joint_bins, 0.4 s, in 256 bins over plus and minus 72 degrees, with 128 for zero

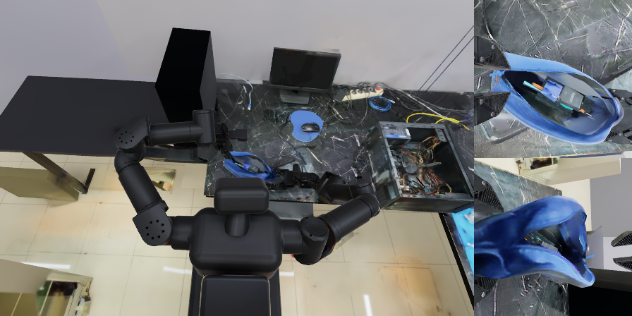R joints 107 -122 -50 -82 -62 -44 31, 395 -130 27, 15 93 -35, 99 -16 0, 69. L joints -107 36 -100 -114 58 65 -34, 448 54 166, 11 -25 -96, -99 1 -12, 31. Camera -174 -4 1212, 50 2 -87, 6 -100 1

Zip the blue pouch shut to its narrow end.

128 128 128 128 128 128 128 156 123 138 115 125 106 101 112 72
